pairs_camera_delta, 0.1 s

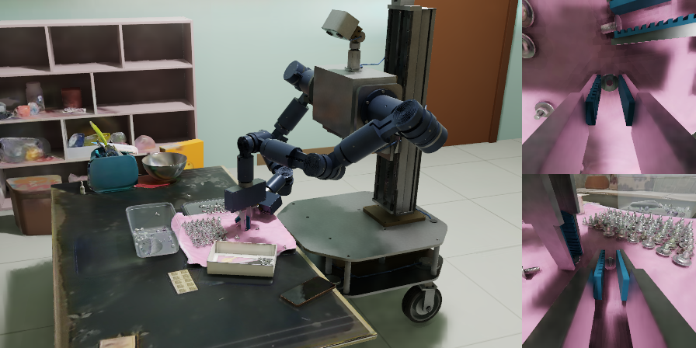R -77 167 1975, -57 56 -60, -80 -20 57, 12. L -54 187 1935, 0 94 34, 71 -24 66, 18. Camera 848, 0 -94 -34

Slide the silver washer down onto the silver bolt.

R: position x=+0 y=-4 z=-2 rotation rx=+0.0 ry=-0.4 rz=-0.1 grip=-12 | L: position x=+1 y=-5 z=-3 rotation rx=+0.5 ry=-0.3 rz=-0.4 grip=-6
